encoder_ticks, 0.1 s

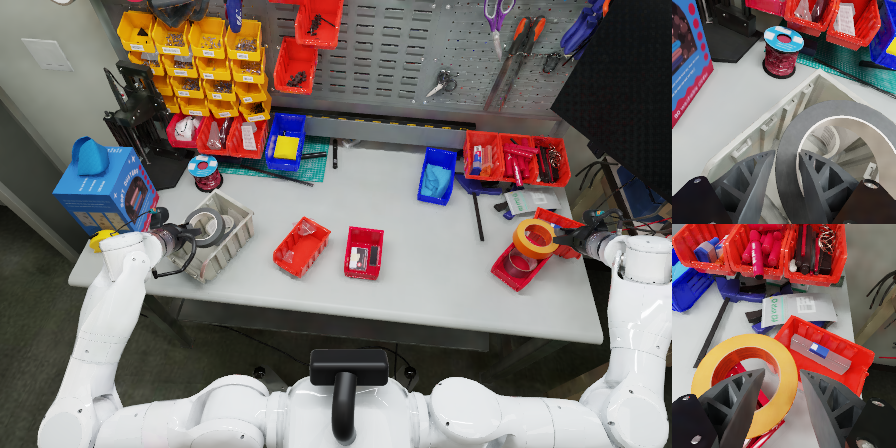R joints -21 3 34 -72 58 51 40, 491 -603 166, 70 2 -71, 3 -100 -1, 28. L joints -65 11 46 -108 -124 57 37, 490 425 159, 70 -3 -72, 13 -98 17, 17. Camera -100 27 1089, 55 -1 -84, 0 -100 1
1805,2082,2435,1225,2706,2633,2506,28,1312,2174,2568,820,641,2699,2473,17

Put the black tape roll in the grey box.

1805,2077,2437,1240,2701,2630,2507,28,1346,2174,2534,824,635,2692,2479,0
